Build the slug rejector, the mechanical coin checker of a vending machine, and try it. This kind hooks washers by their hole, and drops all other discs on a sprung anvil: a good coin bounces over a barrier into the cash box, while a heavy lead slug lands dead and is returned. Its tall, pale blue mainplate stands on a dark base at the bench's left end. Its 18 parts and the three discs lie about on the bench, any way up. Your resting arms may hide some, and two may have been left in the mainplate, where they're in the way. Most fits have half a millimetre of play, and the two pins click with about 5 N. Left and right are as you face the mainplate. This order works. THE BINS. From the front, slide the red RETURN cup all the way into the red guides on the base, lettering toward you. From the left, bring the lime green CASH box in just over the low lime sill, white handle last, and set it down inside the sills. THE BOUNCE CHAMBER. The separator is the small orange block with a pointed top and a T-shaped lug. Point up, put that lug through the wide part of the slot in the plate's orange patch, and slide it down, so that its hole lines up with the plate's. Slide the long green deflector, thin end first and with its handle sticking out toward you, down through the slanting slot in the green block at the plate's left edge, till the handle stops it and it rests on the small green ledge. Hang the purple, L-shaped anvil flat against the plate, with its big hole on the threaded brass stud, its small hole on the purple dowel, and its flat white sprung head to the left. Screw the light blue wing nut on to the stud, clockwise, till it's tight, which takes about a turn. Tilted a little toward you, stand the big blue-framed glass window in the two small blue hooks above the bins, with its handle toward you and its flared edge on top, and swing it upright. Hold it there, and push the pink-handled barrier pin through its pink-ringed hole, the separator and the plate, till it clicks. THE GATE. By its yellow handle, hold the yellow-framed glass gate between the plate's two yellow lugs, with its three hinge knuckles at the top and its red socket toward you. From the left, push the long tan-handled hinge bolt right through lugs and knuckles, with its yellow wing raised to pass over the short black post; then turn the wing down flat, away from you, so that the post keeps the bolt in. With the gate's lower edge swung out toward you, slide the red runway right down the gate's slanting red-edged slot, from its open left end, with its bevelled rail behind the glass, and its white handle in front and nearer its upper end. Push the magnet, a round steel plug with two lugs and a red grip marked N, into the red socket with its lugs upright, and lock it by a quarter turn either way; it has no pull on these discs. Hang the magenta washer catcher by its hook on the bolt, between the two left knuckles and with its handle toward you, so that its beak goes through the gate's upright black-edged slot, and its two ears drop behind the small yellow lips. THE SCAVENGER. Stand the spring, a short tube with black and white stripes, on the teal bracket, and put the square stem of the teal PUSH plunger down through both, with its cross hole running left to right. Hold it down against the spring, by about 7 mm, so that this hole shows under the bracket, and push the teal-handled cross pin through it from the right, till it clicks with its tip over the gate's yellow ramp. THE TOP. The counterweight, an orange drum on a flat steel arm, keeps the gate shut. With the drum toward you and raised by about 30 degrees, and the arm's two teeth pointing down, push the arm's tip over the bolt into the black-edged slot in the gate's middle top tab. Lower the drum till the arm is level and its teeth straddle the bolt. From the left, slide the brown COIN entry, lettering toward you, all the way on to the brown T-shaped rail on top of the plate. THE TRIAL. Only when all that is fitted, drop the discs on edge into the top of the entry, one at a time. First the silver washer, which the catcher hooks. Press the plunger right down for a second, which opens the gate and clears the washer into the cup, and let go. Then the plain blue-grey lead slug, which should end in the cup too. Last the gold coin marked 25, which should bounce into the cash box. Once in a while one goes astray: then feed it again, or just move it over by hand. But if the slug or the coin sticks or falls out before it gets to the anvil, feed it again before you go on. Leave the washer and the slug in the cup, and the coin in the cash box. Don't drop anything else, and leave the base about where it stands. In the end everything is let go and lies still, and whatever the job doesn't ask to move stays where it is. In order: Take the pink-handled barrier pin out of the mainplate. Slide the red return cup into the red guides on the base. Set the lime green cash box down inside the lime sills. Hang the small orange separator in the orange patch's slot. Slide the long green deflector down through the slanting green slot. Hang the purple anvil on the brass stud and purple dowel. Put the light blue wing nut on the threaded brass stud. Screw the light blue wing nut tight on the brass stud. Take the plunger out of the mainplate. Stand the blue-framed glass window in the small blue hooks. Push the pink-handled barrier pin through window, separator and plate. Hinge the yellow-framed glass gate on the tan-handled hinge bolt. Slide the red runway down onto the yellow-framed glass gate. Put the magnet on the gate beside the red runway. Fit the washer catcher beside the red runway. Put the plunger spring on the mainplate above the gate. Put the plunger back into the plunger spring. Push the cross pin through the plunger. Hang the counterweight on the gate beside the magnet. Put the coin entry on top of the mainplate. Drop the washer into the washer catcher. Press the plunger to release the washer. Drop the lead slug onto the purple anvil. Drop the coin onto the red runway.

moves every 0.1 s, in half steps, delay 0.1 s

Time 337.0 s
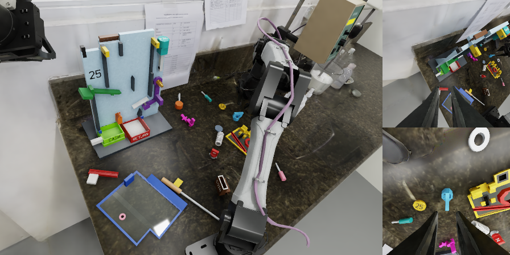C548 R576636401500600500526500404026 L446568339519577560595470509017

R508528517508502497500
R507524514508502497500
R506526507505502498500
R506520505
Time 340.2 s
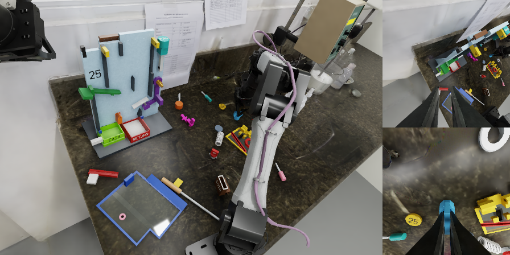C548 R577644402501600502525502403006 L446568339519577560595470509017

R497510496
R497510496
R496510498
R498510499
R498510499
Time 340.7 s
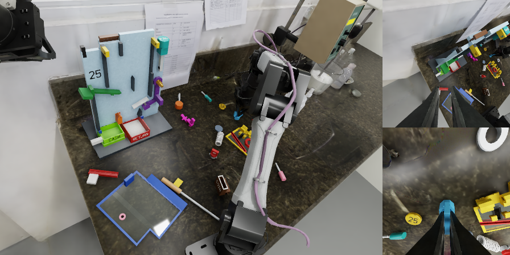C548 R577643402501600501525501403006 L446568339519577560595470509017

R498510499
R498508499
R498504499
hold
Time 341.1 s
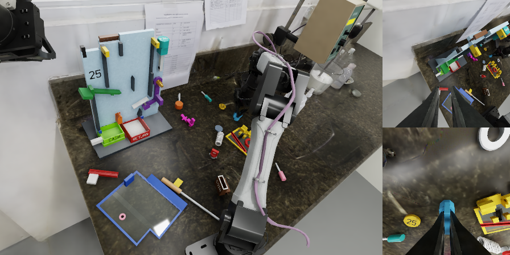C548 R577645401500600500525500403006 L446568339519577560595470509017

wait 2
R498482499
R497466496
R492450512511502501494
R489440528520502500494
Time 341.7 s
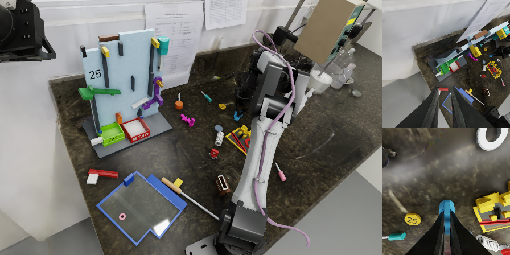C548 R577643402500600501524501403007 L446568339519577560595470509017

R475430544535502501494
R462414562550502501494
R443402564562500505494
R431396567568500505494
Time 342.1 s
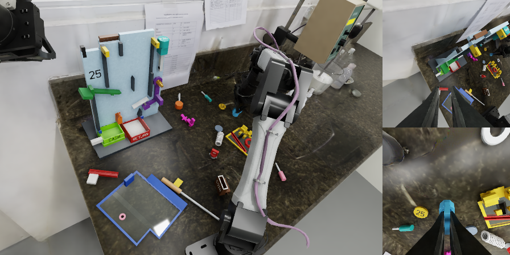C548 R572638404498599513523513403007 L446568339519577560595470509017

R424400559568500510494
R421404556569498513494
R417404545568498514494
R415402540568496516494
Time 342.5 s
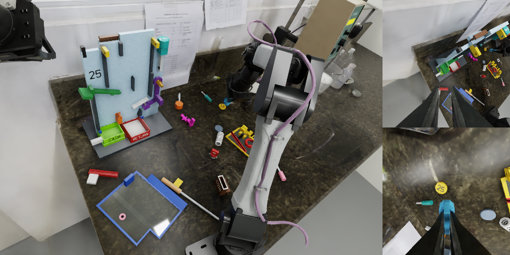C548 R559629406492592538521539410007 L446568339519577560595470509017

R414398533567494518494
R415396526567494518494
R435410525557496516494
R437410517554494517494
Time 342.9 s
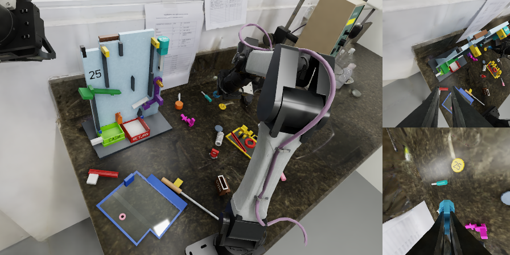C548 R548623405485583554519556420007 L446568339519577560595470509017

R434410509556492517494
R441418503548492516494
R435412498550490517494
R432408495553490518494
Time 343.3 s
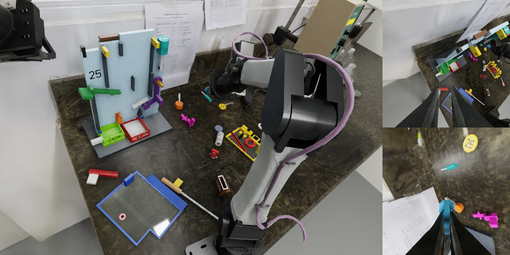C548 R539618403477572565516569429007 L446568339519577560595470509017

R442418488547492518494
R438416482549490518494
R437410479552488522494
R446418479549490518494
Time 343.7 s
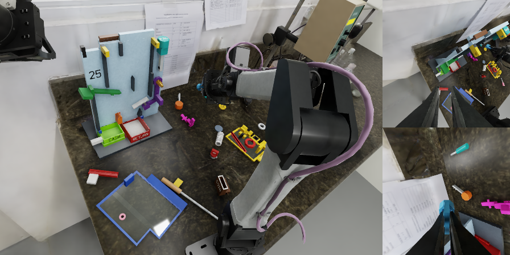C548 R530614395468560574512580441007 L446568339519577560595470509017

R442416473550488521494
R440412468552488522494
R448420469546488519494
R446418464547486522494
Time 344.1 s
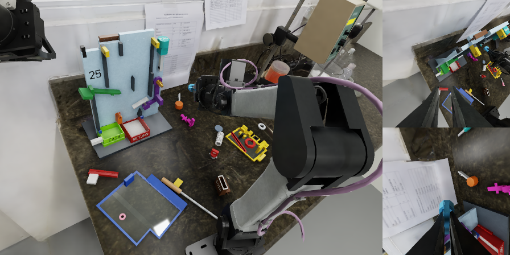C548 R522611388460547578508587451007 L446568339519577560595470509017

R449416458549486523494
R457426460543488520494
R457426455543486520494
R459422455545486521494
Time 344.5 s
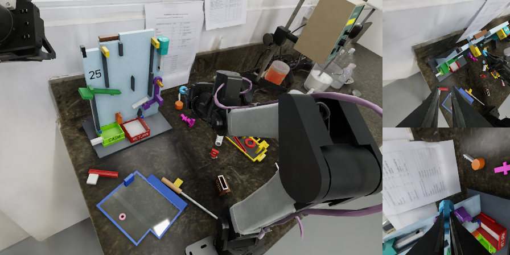C548 R517610382453537580503591460007 L446568339519577560595470509017

R457430440544484523494
R458432438544484523494
R469430459540488519494
R471438477537492515494
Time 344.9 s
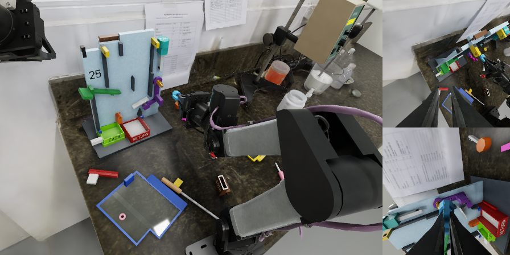C548 R511610372445527579498594467007 L446568339519577560595470509017

R471446491533494513494
R471462500526496510494
R477476507519498507494
R482472514518500504494
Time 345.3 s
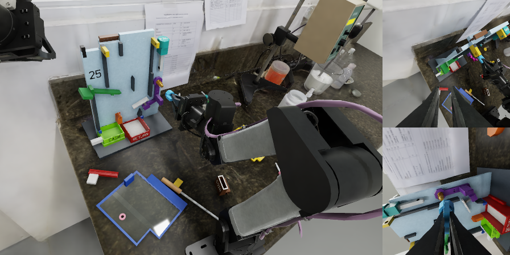C548 R507610371442521578496596471007 L446568339519577560595470509017

R486466516520500505494
R487460518520500505494
R487458518520500505494
R485458517520500505494
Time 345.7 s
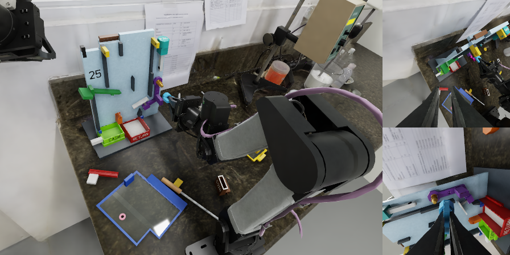C548 R506612373442522578496595470007 L446568339519577560595470509017

R484462515518500504494
R488462512518500504494
R491458509520500505494
R495454506520500505494
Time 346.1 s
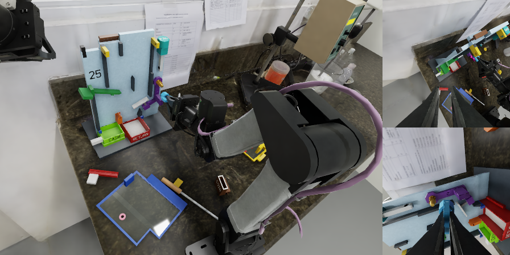C548 R504613374441523578497595470007 L446568339519577560595470509017

R495454506520500505494
R495454506520500505494
R495454506520500505494
R496458505518500504494
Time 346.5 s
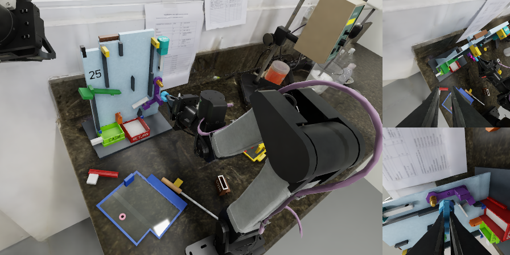C548 R504612374441521578496596472007 L446568339519577560595470509017

R498464504514500502494
R499474502510500502494
R499482502508500502494
R500488500
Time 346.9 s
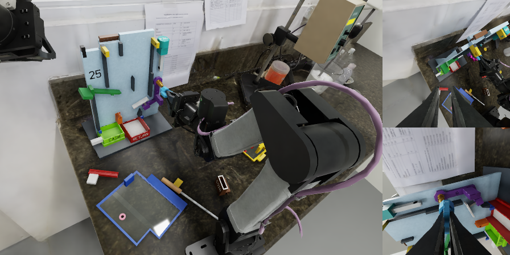C548 R504608375441515579494597477007 L446568339519577560595470509017

R500496500
hold
hold
hold
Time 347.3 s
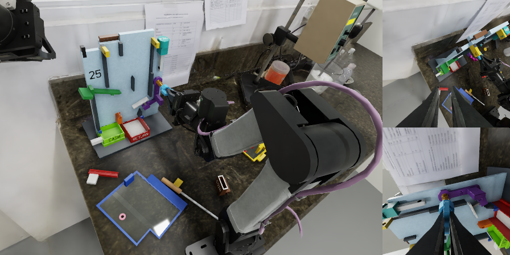C548 R503607375441514579494598479007 L446568339519577560595470509017

R498502504
R494502508
R494500508
R495506506
R499514502
R499516502
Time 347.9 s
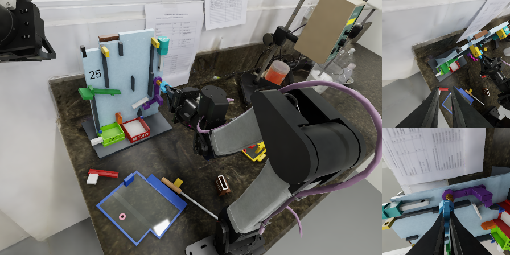C548 R503605376441512580494598480007 L446568339519577560595470509017

R499516502
R499516502
R499516502
R500514500
R500512500
R500506500
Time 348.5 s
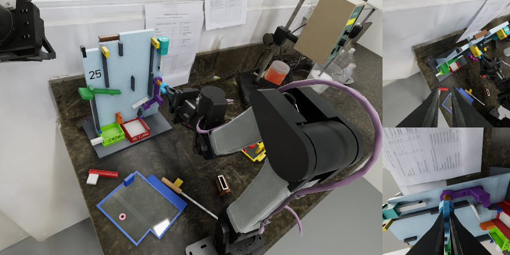C548 R503607376441514579494598479007 L446568339519577560595470509017

R500504500
hold
hold
hold
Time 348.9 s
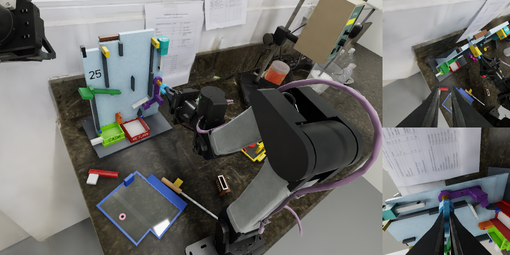C548 R503607376441514579495597478007 L446568339519577560595470509017

hold
R498502504
R497502505
R497502505
hold
R499496502
R500496500
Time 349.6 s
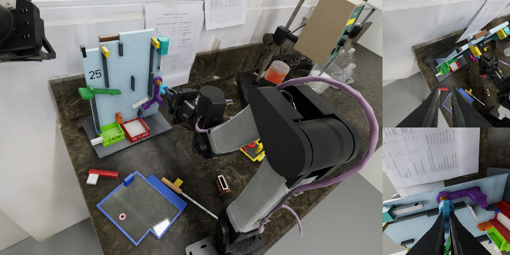C548 R502608377441515579495597478007 L446568339519577560595470509017

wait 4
R497492501
R496490503
R496490503
R499492502
hold
hold
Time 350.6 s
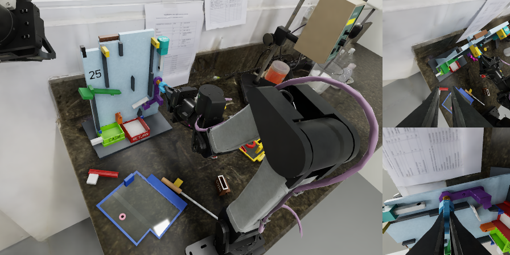C548 R502607377441514579495598479007 L446568339519577560595470509017

hold
hold
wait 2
R500494500
R500494500
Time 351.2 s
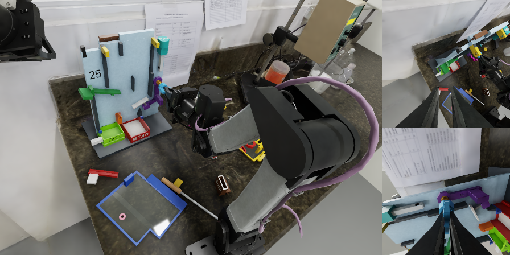C548 R502607377441515579495597478007 L446568339519577560595470509017

R500496500
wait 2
R498498504
R497498507
R497500507
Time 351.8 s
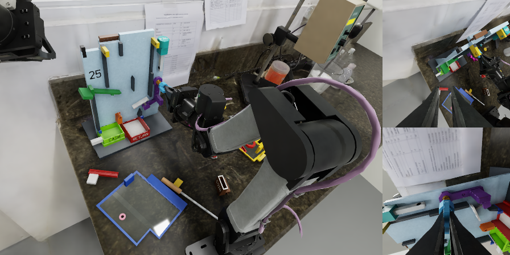C548 R502607378441515579495597478007 L446568339519577560595470509017

R497500505
R497500505
R498500504
R498500504
R498500504
R498498504
R498500504
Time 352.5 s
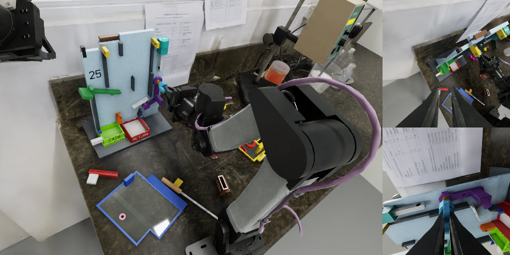C548 R501607378441515579495597478007 L446568339519577560595470509017

hold
hold
hold
hold
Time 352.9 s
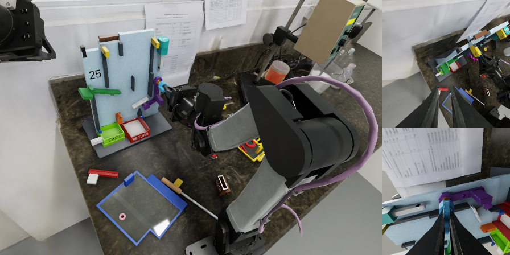C548 R501607378441515579495597478007 L446568339519577560595470509017

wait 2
R500502500
R500504500
R500504500
R500506500
R500508500
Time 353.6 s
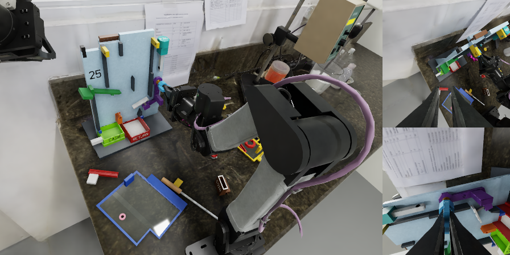C548 R501607378441514579494598479007 L446568339519577560595470509017

R501508498
R501508498
R501506498
R501506498
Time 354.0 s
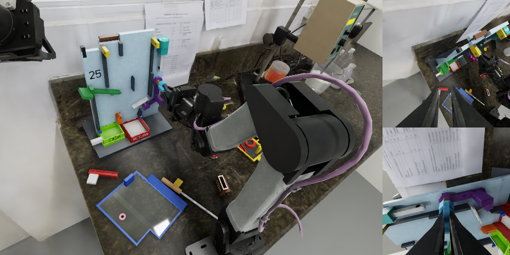C548 R501607379441513579494598479007 L446568339519577560595470509017

R501508498
R501506498
R501506498
R501506498
R502508496
R504510497
R504510497
R502510496
R502510496
R502508496
R502510496
